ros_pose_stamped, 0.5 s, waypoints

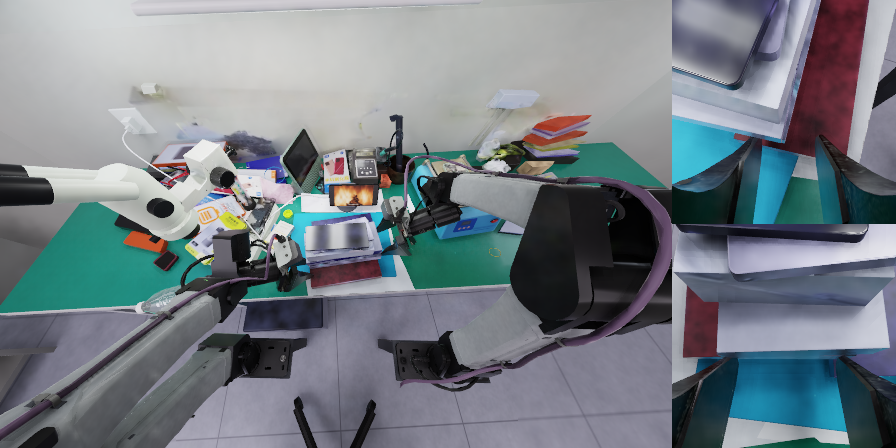R 283 -111 68, -12 86 -50, 99 14 -1, 67. L 207 95 55, 32 -85 -41, -93 -37 4, 37. Camera 56 2 562, 50 3 -87, 1 -100 -3
right_pose: {position: {x: 0.2827, y: -0.1105, z: 0.0684}, orientation: {x: -0.572, y: -0.651, z: -0.324, w: 0.379}}
right_gripper: {position: 0.0674}
left_pose: {position: {x: 0.2072, y: 0.0952, z: 0.0547}, orientation: {x: 0.701, y: -0.463, z: 0.440, w: 0.318}}
left_gripper: {position: 0.0375}

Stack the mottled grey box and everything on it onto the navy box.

right_pose: {position: {x: 0.3002, y: -0.0778, z: 0.0871}, orientation: {x: -0.563, y: -0.618, z: -0.317, w: 0.448}}
right_gripper: {position: 0.0664}
left_pose: {position: {x: 0.2465, y: 0.0767, z: 0.0853}, orientation: {x: 0.680, y: -0.460, z: 0.478, w: 0.312}}
left_gripper: {position: 0.0372}
